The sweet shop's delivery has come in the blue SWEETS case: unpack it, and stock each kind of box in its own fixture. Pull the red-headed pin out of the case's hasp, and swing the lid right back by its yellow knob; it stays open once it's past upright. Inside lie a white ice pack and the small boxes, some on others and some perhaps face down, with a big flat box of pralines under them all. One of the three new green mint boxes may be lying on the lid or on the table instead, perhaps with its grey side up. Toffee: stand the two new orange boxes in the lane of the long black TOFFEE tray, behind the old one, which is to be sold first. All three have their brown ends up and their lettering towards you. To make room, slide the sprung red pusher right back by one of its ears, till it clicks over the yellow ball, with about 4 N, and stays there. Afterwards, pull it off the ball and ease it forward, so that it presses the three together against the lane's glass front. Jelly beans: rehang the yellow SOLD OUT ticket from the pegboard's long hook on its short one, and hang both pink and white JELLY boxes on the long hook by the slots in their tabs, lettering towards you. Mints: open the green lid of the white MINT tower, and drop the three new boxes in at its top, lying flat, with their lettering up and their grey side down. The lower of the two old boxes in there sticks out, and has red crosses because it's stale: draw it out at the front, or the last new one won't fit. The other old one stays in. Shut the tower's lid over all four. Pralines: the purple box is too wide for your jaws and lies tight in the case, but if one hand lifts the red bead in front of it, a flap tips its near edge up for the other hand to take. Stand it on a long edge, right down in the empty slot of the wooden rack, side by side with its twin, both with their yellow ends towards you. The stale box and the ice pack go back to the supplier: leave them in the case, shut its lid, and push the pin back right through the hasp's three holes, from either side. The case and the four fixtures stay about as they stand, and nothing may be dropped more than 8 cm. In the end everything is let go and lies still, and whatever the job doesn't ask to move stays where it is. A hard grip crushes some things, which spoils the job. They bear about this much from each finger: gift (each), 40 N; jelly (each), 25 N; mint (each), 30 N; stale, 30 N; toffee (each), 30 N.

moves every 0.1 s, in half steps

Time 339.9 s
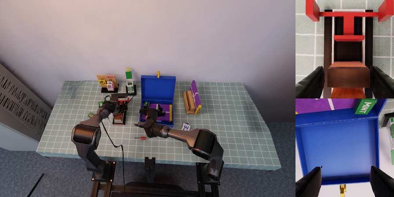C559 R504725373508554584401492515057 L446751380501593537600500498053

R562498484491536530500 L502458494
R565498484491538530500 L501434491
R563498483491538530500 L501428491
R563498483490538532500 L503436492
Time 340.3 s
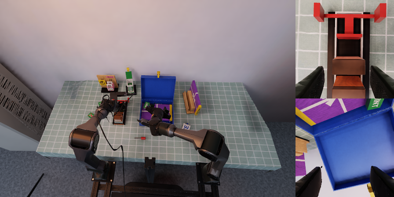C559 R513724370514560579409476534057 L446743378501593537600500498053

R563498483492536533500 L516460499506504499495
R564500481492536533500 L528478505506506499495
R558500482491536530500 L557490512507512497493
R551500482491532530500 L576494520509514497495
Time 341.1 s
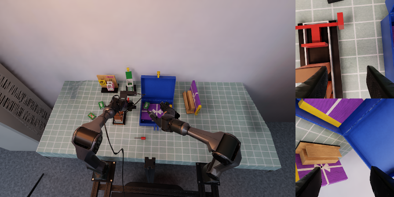C559 R529722366519570568435457563057 L462742380506591540599500486045

R523502491496516517500 L566496524511510495500
R521502490496516517500 L566496524511510495500
R524502490495518518500 L573498524511512495500
R530502489495520521500 L588498527511514495500
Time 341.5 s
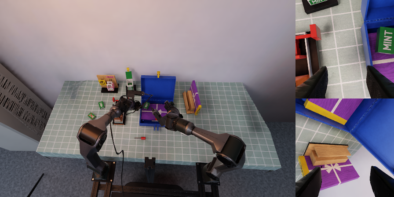C559 R534722365520574565445453570057 L473743383509590543598500480045

R523502491496516517500 L567496522511510495500
R521504490496516517500 L561494520509508497500
R521502490496516517500 L555494518508508496500
R523502491495516518500 L557496520508510496500
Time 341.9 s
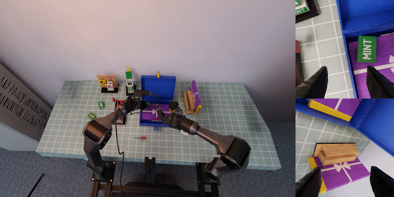C559 R537721363519576562455451575057 L481743385511589545597500476045

R520502492496514517500 L549496517508508496500
R513504495497510512500 L540494513508506496500
R512504493497510512500 L534492511506504495500
R513502495497510512500 L530492513506504495500
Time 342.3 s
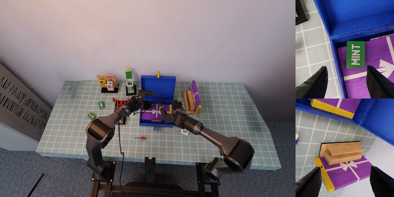C559 R541721362518579559464450579057 L487744386513588545596500472045

R515502493498512513500 L528492512506504495500
R515502493498512513500 L526492511505504496500
R511502495498510511500 L525490510505504496500
R511502495498508511500 L519490508505502496500
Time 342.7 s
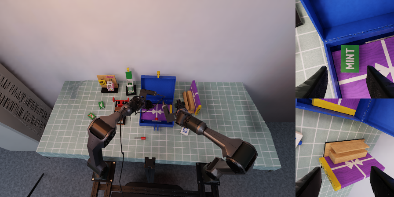C559 R544721362517581557471449581057 L489744387514588546596500470045

R511504495498508511500 L513490506
R507504497497506508500 L510492507
R501504498 L510492507
L510492507
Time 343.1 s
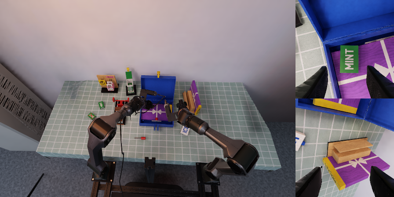C559 R545721361516582555477449583057 L490744387514588546596500470045

L510490507
L509492504
L508494503
L503496502
